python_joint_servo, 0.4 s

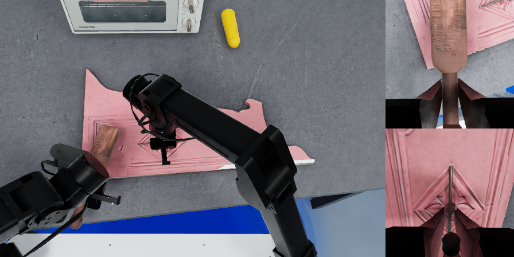R joints 44 127 103 -68 0 130, 300 -8 26, -1 -2 -100, -100 -7 2, 14. L joints -49 65 44 -51 -12 -32, 172 152 80, 34 -10 -93, -28 -96 0, 21. Camera -3 -4 850, 38 -9 -92, -3 -100 9
right.servo_j([0.773, 2.210, 1.799, -1.178, 0.005, 2.277])
right.gripper.move(0.014)
left.servo_j([-0.863, 1.135, 0.766, -0.897, -0.207, -0.566])
left.gripper.move(0.021)

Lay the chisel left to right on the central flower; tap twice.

right.servo_j([0.773, 2.186, 1.879, -1.270, -0.002, 2.276])
right.gripper.move(0.024)
left.servo_j([-0.864, 1.137, 0.766, -0.897, -0.208, -0.567])
left.gripper.move(0.000)
